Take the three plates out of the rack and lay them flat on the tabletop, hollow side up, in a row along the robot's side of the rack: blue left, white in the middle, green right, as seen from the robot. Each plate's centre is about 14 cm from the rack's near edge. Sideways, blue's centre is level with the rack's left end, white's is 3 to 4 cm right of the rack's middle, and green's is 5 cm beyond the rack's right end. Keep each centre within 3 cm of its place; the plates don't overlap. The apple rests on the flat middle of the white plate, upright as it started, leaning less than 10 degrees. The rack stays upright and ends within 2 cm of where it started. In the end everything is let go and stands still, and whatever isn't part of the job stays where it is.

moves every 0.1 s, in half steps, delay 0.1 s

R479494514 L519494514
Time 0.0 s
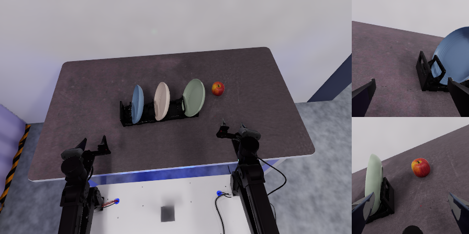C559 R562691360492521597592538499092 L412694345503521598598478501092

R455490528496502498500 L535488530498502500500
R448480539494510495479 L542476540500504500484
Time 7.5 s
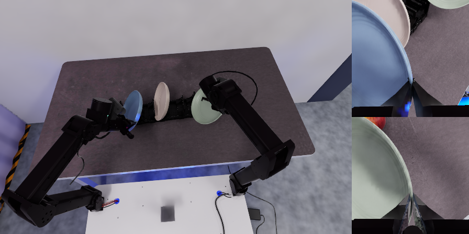C559 R555681370531587539588489454003 L457680351550575543567497426003

R512528479494488523498 L476536461501510528498
R517542476491486529498 L471546453503512532498
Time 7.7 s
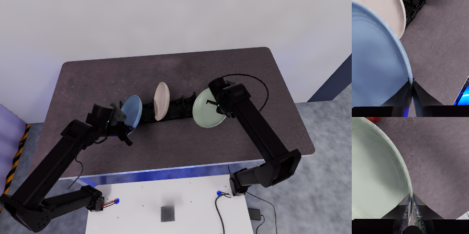C559 R558683367524590538590495456003 L456682347546578542564504424003

R512532479492488523498 L476538459501510526498
R508534483493486525498 L474540463503510526498
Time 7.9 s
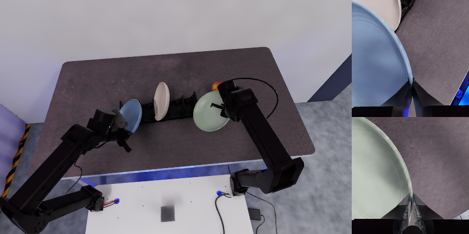C559 R560687364516592535591500458003 L454686343540582541560510421003

R512544479493486529497 L470548457505512533497
R508536483494488523498 L473540465501510526498
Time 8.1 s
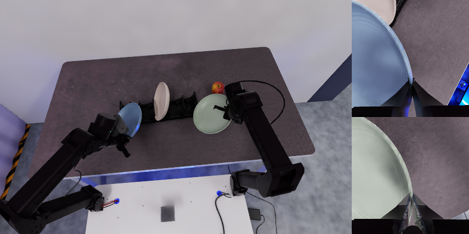C559 R563690362508594533591506460003 L452689339535584541556516419003

R503536486495486526498 L469542467501510528498
R510548483495484532498 L466552460505512533498
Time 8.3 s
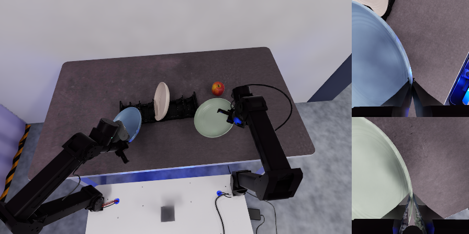C559 R564694360501595530592511462003 L450693336530586541552521417003

R505538486495486526498 L471542467503508526498
R499540490497484528498 L469544471503508528498
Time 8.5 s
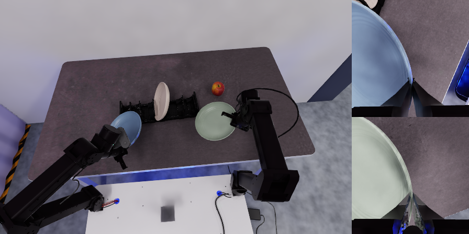C559 R567698357494596527591517463003 L447697332524588541545527415003

R501552488497484532498 L465552466505512533498
R499542488495488526498 L471542473503508526498
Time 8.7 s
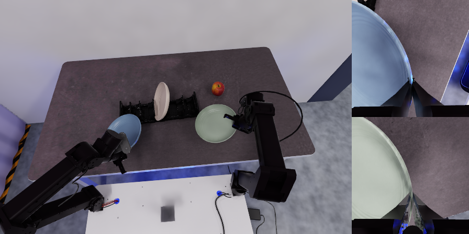C559 R568703356486596525591523465003 L445701329519589542540532414003

R495542493497486528498 L468544477503508528498
R497554494499486534498 L467556473505510533498
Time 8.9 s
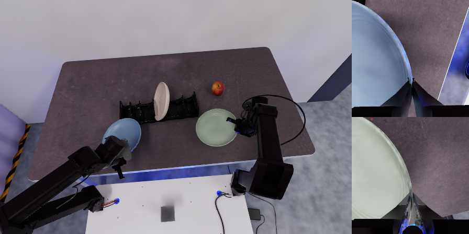C559 R570707354479595521590528466003 L443705326513590542534536413003

R495544493497488528498 L470544479503508526498
R490542499502488524498 L471544485505506527498
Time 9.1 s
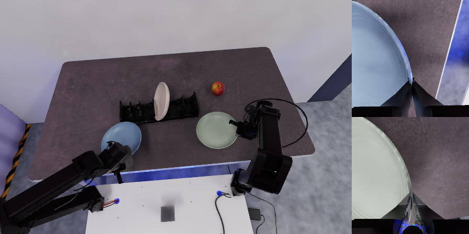C559 R571713353471594517588534467003 L441710324507590542526539412003

R488552503501488528498 L469558485507508531497
R488546501500490524498 L471552485505506527497
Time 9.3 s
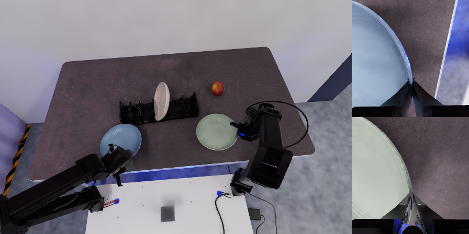C559 R571718352465592515587538469003 L439714322502590544520543412003

R485534505504492517498 L479546494504502519498
R485532507507494515498 L484554500505500515498
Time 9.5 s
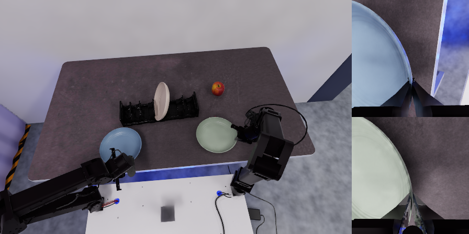C559 R571723352461591513586541470003 L437720320496590544514544412003

R485528505505498513498 L486548501503500510498
R485518505505498511498 L490532503504498504498
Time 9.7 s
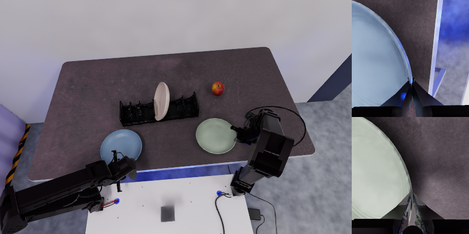C559 R571726352459590512586543471003 L436725320494589545511545411003

R485510505505498511498 L492518503504498504498
R486508501503498508498 L490514501503498506498
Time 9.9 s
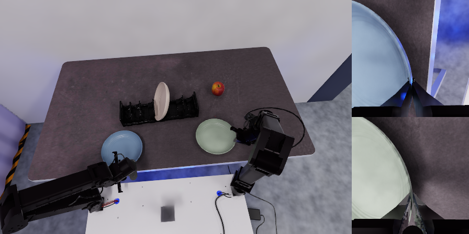C559 R571728353458590513585544471003 L437727320494589545511546412003

R488504499501498506521 L490506501504498504521
R488502497501500506521 L488504503502496504521
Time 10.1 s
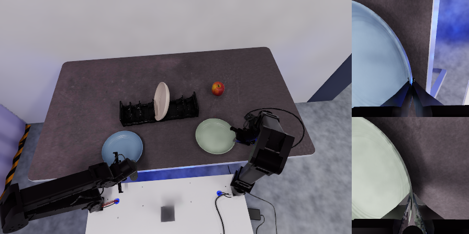C559 R571729353458590514585545472006 L437728320494589546511546412006

R488500497501500506515 L488504501500496504514
R488500499501500506500 L488504497
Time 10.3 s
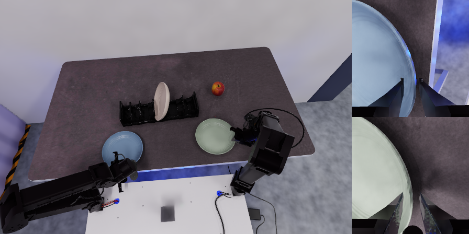C559 R571729353458590514585544472022 L437728321494588547512547413022

R490500499501498506500 L488504495
R490498499501498506500 L488506495497498506500
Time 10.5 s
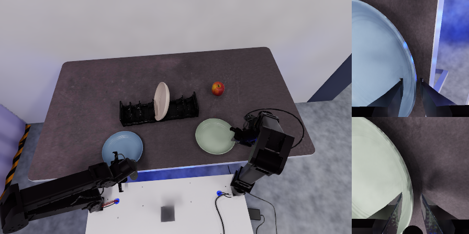C559 R570729353457589514585545472023 L437728321494588547512547413023

R494498499 L490504495
R505482494 L495486487
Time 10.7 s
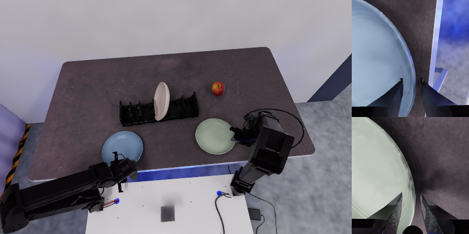C559 R570729353456589514584546472023 L436728321493588546512547412023

R515464491 L498468480
R527444491 L501446472
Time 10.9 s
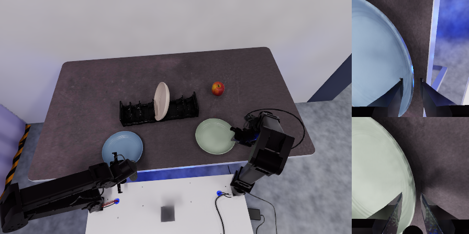C559 R570727352455588514584547472023 L436727319492588546511547412023

R531434489 L499436466
R519458490 L496460476
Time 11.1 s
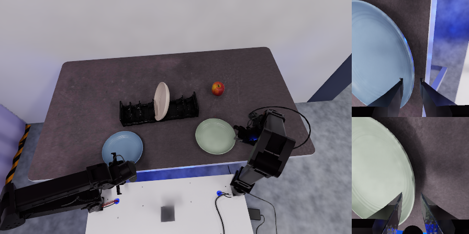C559 R573721352455588515584547472023 L437721317493588546511547412023

R505484492 L493488489
R500498496 L496498498
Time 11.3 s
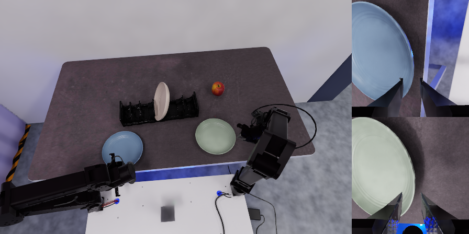C559 R575718351455588515584547472023 L437718315492588546511547412023

hold
hold
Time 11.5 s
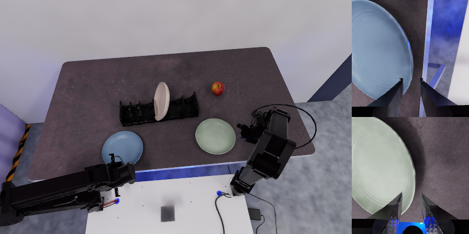C559 R575718351455588515584548473023 L436718315491588546512547412023

hold
hold
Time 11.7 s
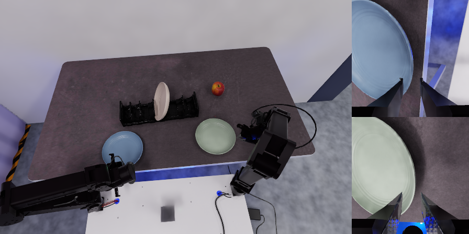C559 R575718351455588515584548473023 L436718315491588546512547412023

hold
hold
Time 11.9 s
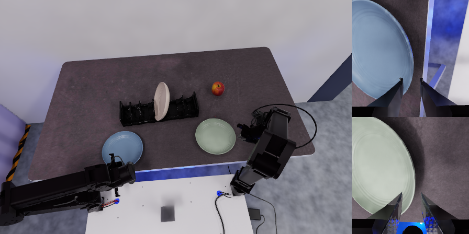C559 R575718351455588515584547473023 L436718315491588546512547412023

hold
R496492518 L510486517
R492486535 L523472534500500498500
R489484551504500498510 L535464548499500492500
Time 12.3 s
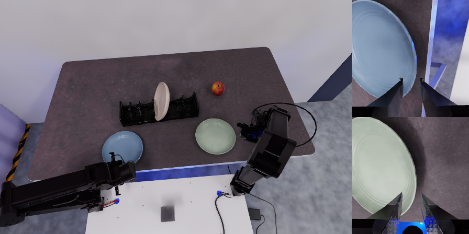C559 R575717353455588514584547473023 L437716317490588546512547413023

R488482559506502497510 L541464550497498488500
R486482563511502495506 L543464553497498488500
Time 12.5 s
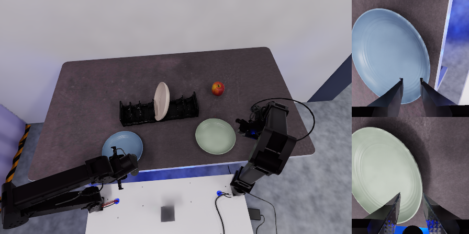C559 R574715358456589515585546474030 L440712322492588546515547413023

R492488543506502497500 L529478533497500492500
R491492545509502495518 L529480533495498487508
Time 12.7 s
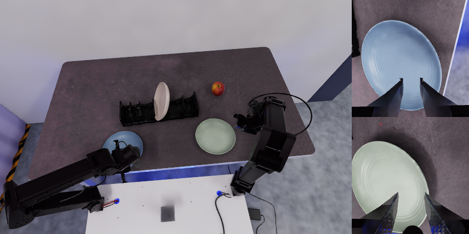C559 R573713363457589517585546476033 L444709326494589546518546413023

R488494555513500493518 L534476544494494481508
R487492569519500492509 L545468555496492478500
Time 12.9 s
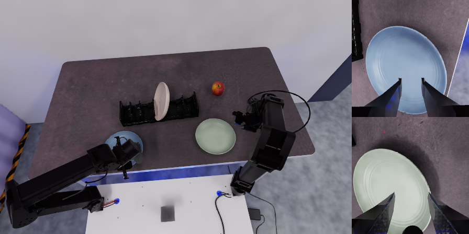C559 R572713367459589519586545477046 L446706330497590544522544413028

R495494548513502493500 L533480533498496484500
R493496550513502491520 L531482535496496483505
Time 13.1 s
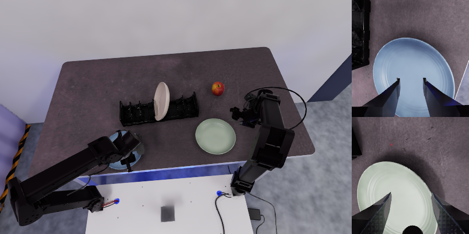C559 R570712372461589524587544480050 L450703335501590544527542414031

R490498559515500489520 L536478546494494481505
R489496573521498490511 L545470557494492477500
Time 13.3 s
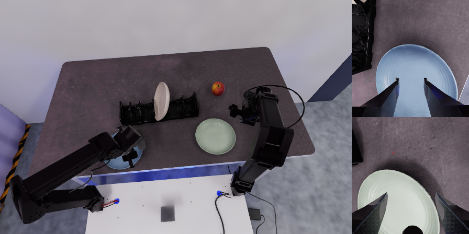C559 R570712376463589526589542481064 L452702338504590543532540414034

R495496550515500493500 L533482535496496483500
R493498548515500491515 L531484535496494481505
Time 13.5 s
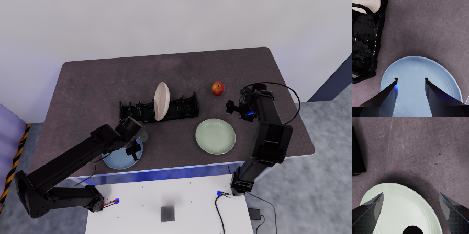C559 R569712382465588531590541485070 L455699344508590542536537414035

R490500555519500490514 L537478548494492479500
R489498567523500488507 L544472559494490475500
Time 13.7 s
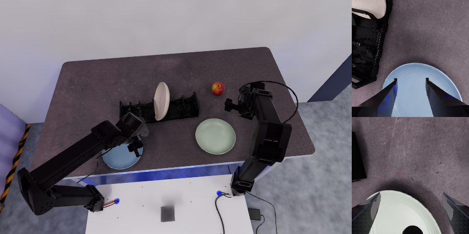C559 R568712386467588534591539487080 L458697347511591541540534415038

R495498548517500492500 L532482537498494482500
R495498546519500492507 L530484537496492480500
